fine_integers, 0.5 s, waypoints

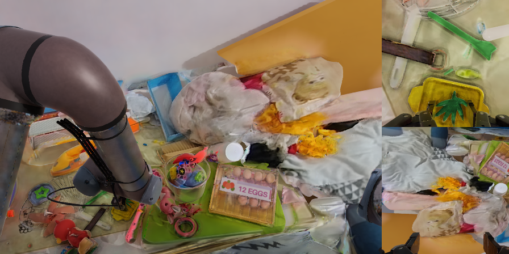R 374 -477 636, 50 -1 -87, -2 100 -2, 88. L 484 262 26, -1 0 -100, 92 -40 -1, 48. Camera -198 194 964, 72 -16 -67, -22 -97 0
37425,-47749,63582,-280,26236,-247,8758,48411,26224,2620,-26224,-17214,72,4785

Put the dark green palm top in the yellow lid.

37425,-47750,63587,-280,26236,-248,8760,48414,26252,2453,-26219,-17219,76,5885
